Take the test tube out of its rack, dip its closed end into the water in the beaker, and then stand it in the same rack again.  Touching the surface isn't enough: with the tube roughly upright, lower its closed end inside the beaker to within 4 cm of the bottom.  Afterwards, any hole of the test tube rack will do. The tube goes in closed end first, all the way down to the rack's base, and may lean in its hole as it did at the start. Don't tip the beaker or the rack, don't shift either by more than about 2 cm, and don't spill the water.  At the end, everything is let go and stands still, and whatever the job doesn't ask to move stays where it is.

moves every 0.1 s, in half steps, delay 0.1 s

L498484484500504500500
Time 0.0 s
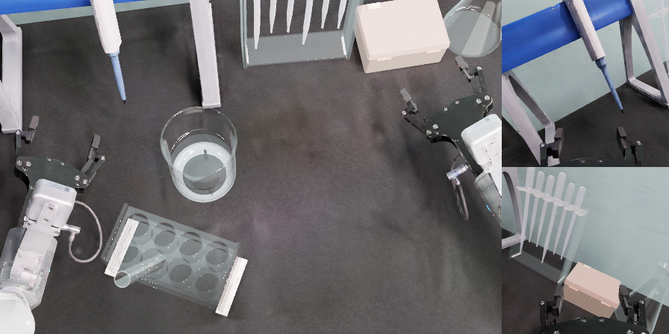C569 R558720361458506590584466542070e618699231 L444724345514511598592535483070e425696202

L496466469498508500500
L491446448498514500500
L491432434498518500500
L488428428498518502500
L490426426498520502500
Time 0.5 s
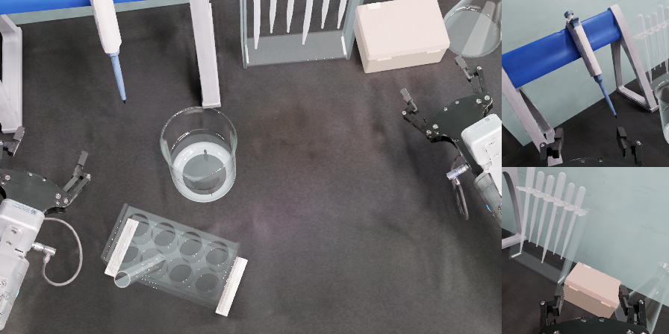C569 R558720361458506590584466542070e618699231 L443711334525511596590533472070e416688193

L490428422498522502500
L493430420498522502500
L501444415496528501500
L508454412494532501500
L511480419492534501500
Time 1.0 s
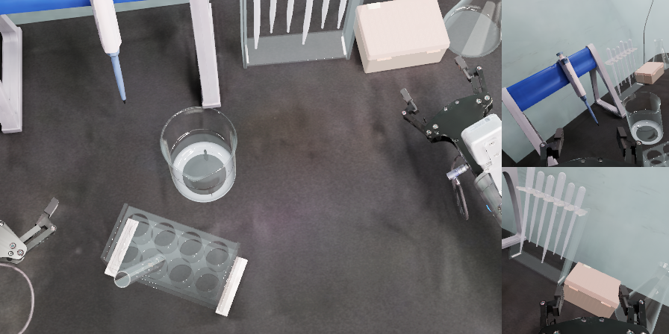C569 R558720361458506590584466542070e618699231 L442692314546512588582531452070e403667179

L518500424494534501500
L506506458496518501500
L511518467496518499500
L527530453496530497500
L514524470496518499500
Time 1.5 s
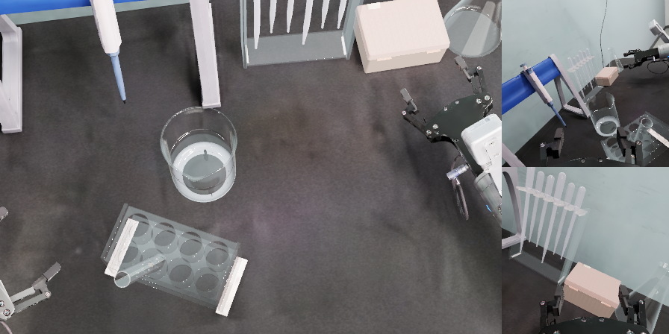C569 R558720361458506590584466542070e618699231 L447692298568515572567528431070e401659175

L510524483496514499500
L519530478498518498500
L519534480498518500500
L514524484498514500500
L509518491498510500500
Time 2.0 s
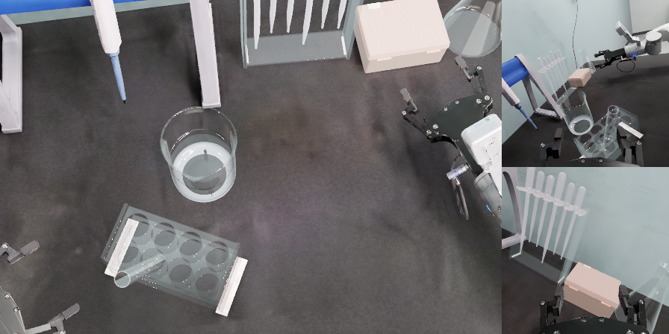C569 R558720361458506590584466542070e618699231 L452700292578516560555525421070e399658179

L509516495500508500500
L508512497500506500500
L506510497500504500500
L505512495500504500500
L507512495500506498500
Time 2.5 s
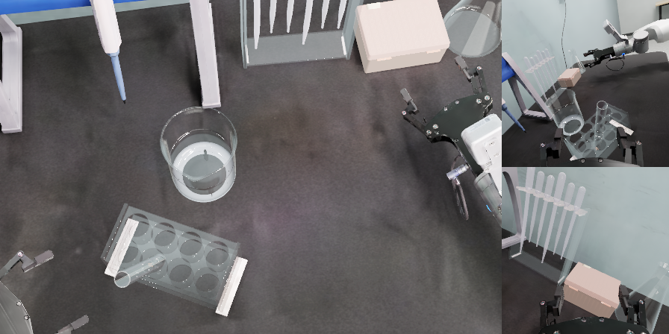C569 R558720361458506590584466542070e618699231 L454704290582517555550525417070e400661181

L506512497500506498500
L504506501
hold
hold
hold
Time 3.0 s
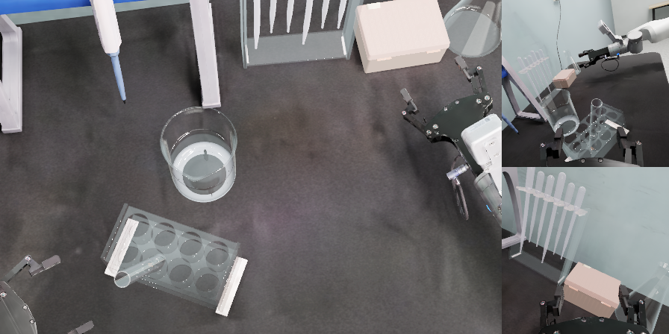C569 R558720361458506590584466542070e618699231 L455705290584516552548524416070e401664182

hold
L515512506
L533522512499500504500
L542522518500498502488
L542514520502500500488
L536512517502500500492
L526506516
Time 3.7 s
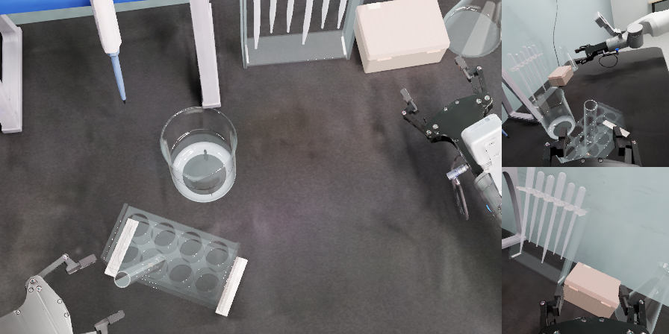C569 R558720361458506590584466542070e618699231 L463711293583518552547526416060e403671184

L522504513500500498476
L518502513500500498476
L515502510500500500484
L511502508
L511502508
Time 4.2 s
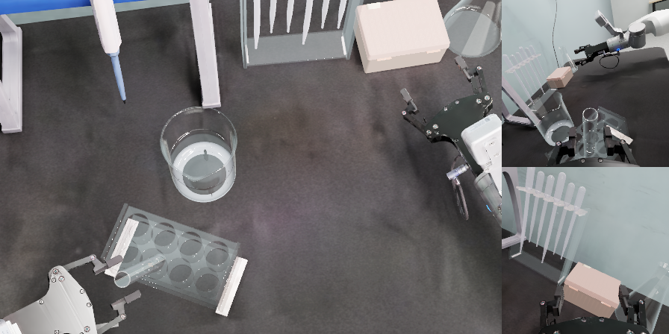C569 R558720361458506590584466542070e618699231 L468712295584518552547526416036e406675186

L513502510
L513502510
L507500507502498500473
L502500502500498500473
L500498500500500500483
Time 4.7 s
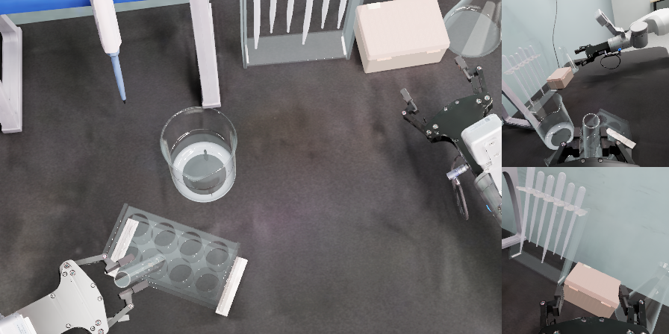C569 R558720361458506590584466542070e618699231 L471713297583518552547526416021e407677187

L500500500500500500491
L500500500500500500491
L500500500500500500491
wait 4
L501484504496500501490
L501468508490500503490
L502452512485500504490
L504446515483500506490
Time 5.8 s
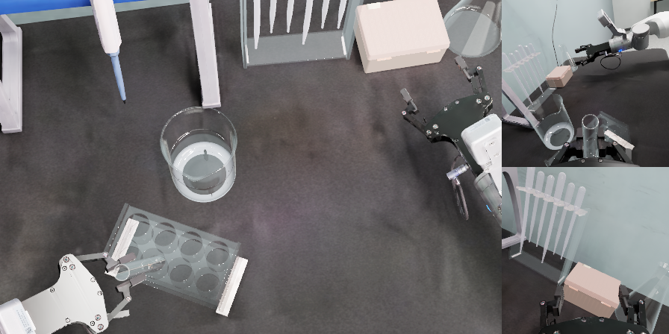C569 R558720361458506590584466542070e618699231 L471709298583522552548521415017e405675188

L506434515481502507490
L506424517481502507490
L508412529481502507490
L511408540479500507490
L521412557487500506490
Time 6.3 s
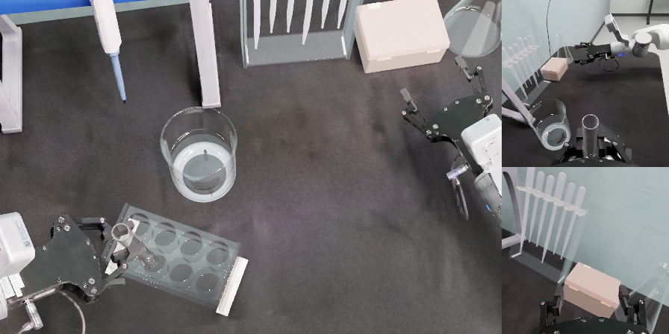C569 R558720361458506590584466542070e618699231 L472693303581538545547504412017e401669196

L529420571494502503490
L526438562
L520452547500500500490
L511478524
L505488509
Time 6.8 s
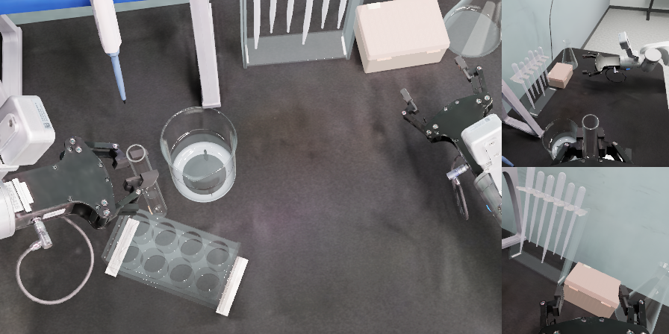C569 R558720361458506590584466542070e618699231 L477679316580543542547500412017e405672213

hold
hold
hold
L509500521
L518500543
L526496558
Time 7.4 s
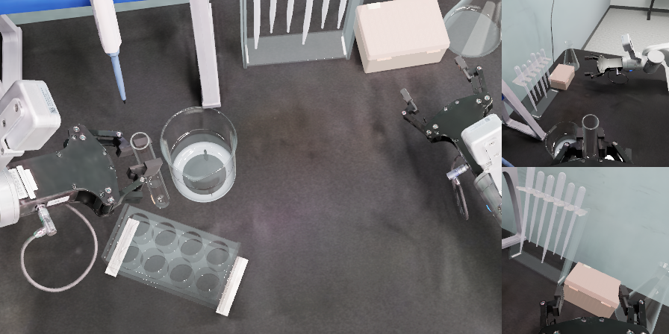C569 R558720361458506590584466542070e618699231 L479679319580543542547500412017e406672218

L528494564
L530494565
L526514558
L523536552500502498490
L520544545
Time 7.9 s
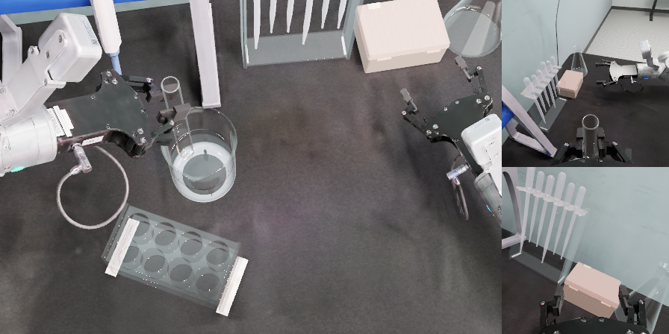C569 R558720361458506590584466542070e618699231 L485681335580543542546500411017e414674231

L513554526
L505564509
L500574502
L502576500
L502576498
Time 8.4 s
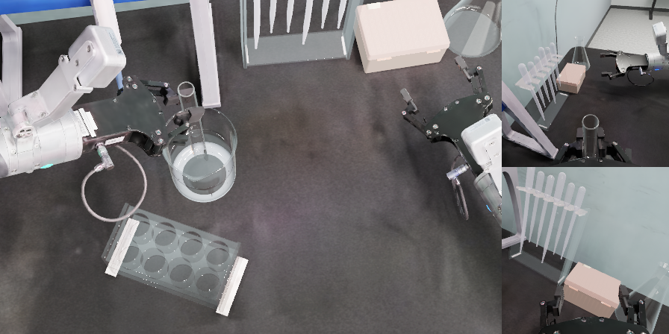C569 R558720361458506590584466542070e618699231 L487696339581542542546500411017e419677234

L500556498
L500544498
L500542500
L500532498
L500512500
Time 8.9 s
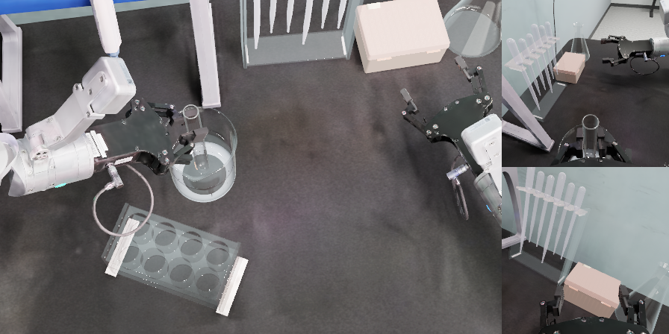C569 R558720361458506590584466542070e618699231 L487708339581542541546500411017e421680233

L500478502
L500454502
L498420502
L496402501
L493394495
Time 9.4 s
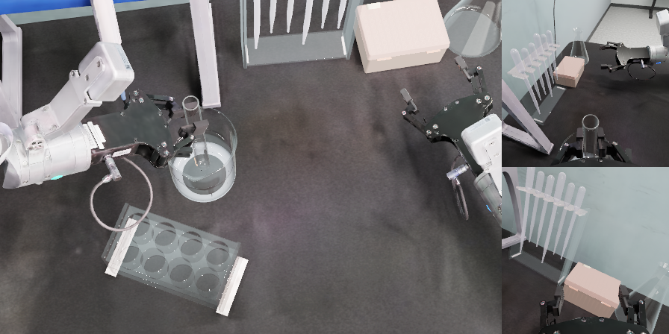C569 R558720361458506590584466542070e618699231 L488699339581543541546498411017e419679234

L490394486
L488416484
L490438486
L493470491
L496488497
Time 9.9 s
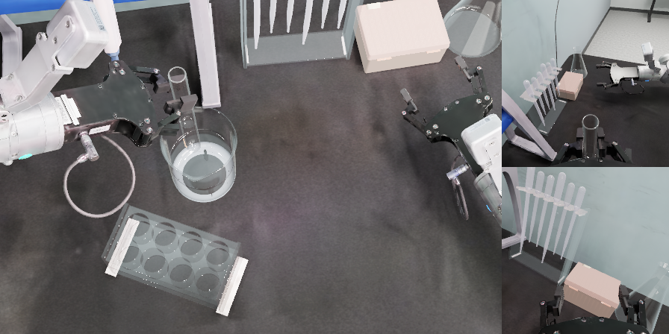C569 R558720361458506590584466542070e618699231 L486679336581542541546499411017e415673234

hold
hold
L489500478
L481500459
L473506444
L470508435
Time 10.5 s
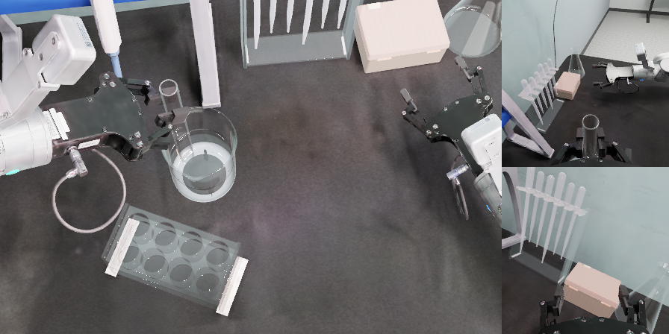C569 R558720361458506590584466542070e618699231 L484678330581542541546500411017e412673229

L472508440
L472508440
L470508435
L470510437
L473528444
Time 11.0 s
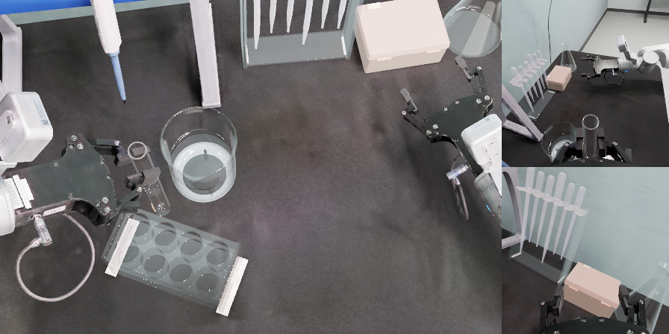C569 R558720361458506590584466542070e618699231 L477679314581542541546499411017e404671213

L475546446
L483542461
L492554483
L497566495
L499548496
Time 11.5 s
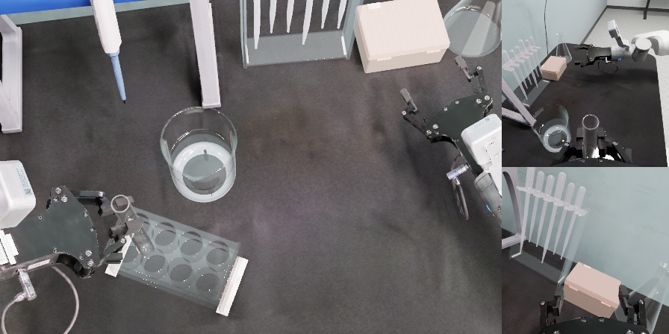C569 R558720361458506590584466542070e618699231 L473689305581542542546501411018e401668200

L501542494500498500490
L499550496504498499490
L498558488506500497490
L498554486508500497490
L498542488
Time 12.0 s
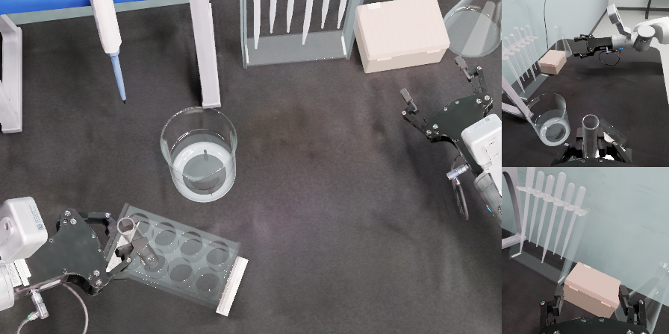C569 R558720361458506590584466542070e618699231 L473701304581539544546504411018e402671197

L497532490506498497490
L497526492510498497490
L497526492506500497490
L497520494505500497490
L499516494506500497490
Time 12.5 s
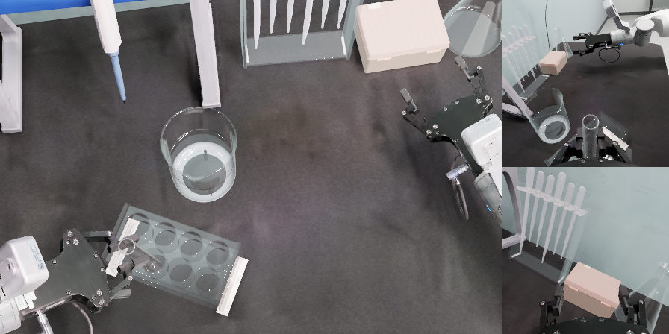C569 R558720361458506590584466542070e618699231 L472707301582534546546509412018e403672193

L499516494508498497490
L499516496510498497490
L499516494508500497490
L499512496506500497490
L498506498
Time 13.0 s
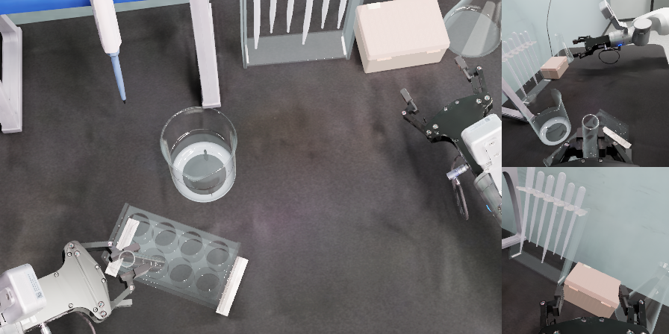C569 R558720361458506590584466542070e618699231 L472711300583529549546515413018e404674191

hold
hold
hold
L498500502500498500528
L500500502500498500528
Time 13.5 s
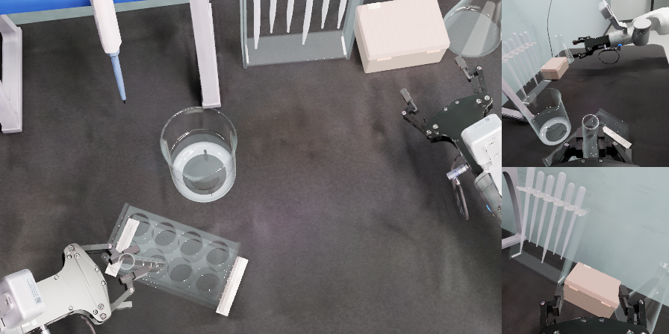C569 R558720361458506590584466542070e618699231 L472711300583528549546516413020e404674191

L500500500500500500522
L500502500498500500506
hold
hold
hold
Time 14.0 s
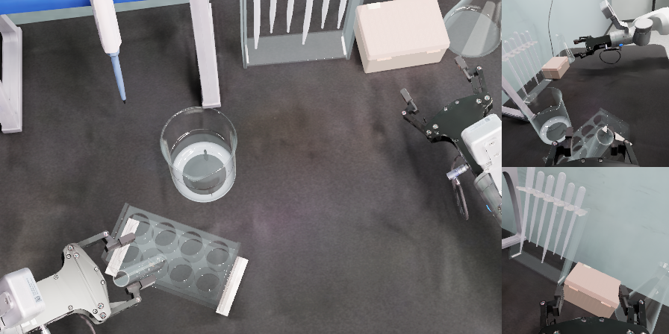C569 R558720361458506590584466542070e618699231 L472711300582528549547516413044e404674190

hold
L482488487500500500519
L463476477500500500519
L442462466499500504518
L433450459499500504509
L445458462499502504505
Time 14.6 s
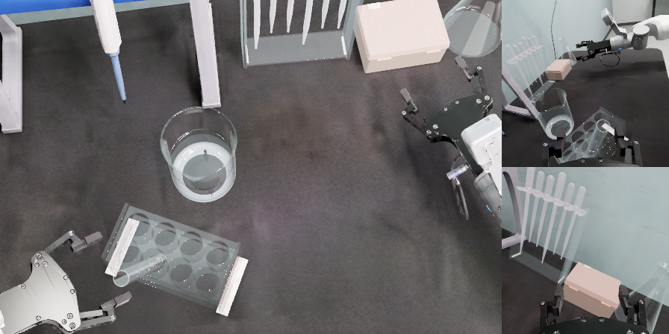C569 R558720361458506590584466542070e618699231 L463704295582527550548515413066e400665187

L460476470
L480492481
L495504491
L503504496
hold
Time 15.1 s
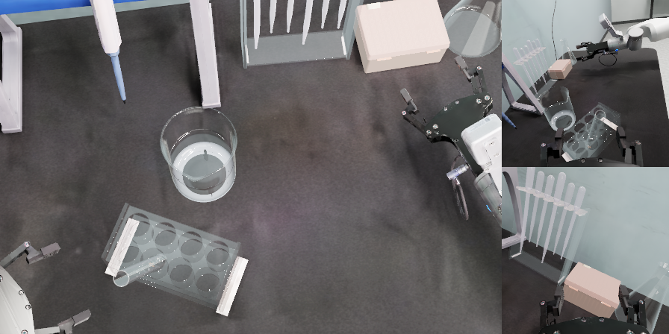C569 R558720361458506590584466542070e618699231 L456699291582528549547516413069e396649185

hold
hold
hold
hold
hold
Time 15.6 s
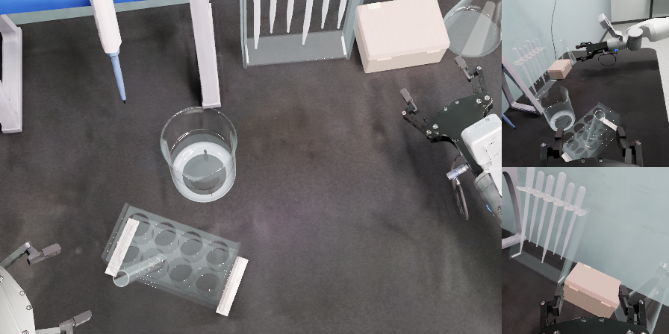C569 R558720361458506590584466542070e618699231 L456699291582528549547516413069e396649185

hold
hold
hold
hold
hold
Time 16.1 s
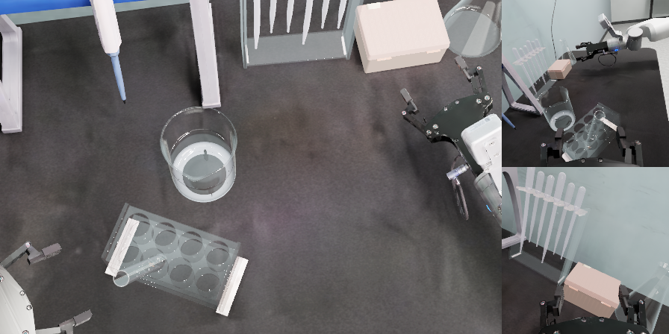C569 R558720361458506590584466542070e618699231 L456699291582528549547516413069e396649185

hold
hold
hold
hold
hold
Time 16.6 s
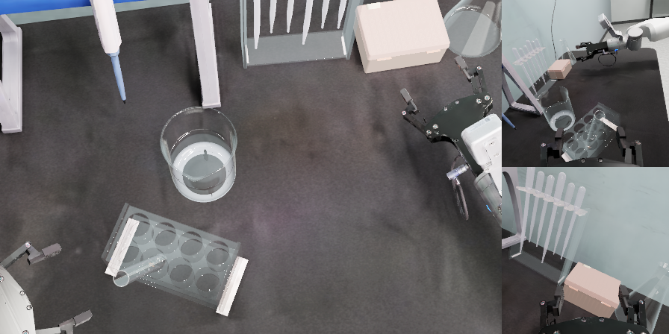C569 R558720361458506590584466542070e618699231 L456699291582528549547516413069e396649185

done
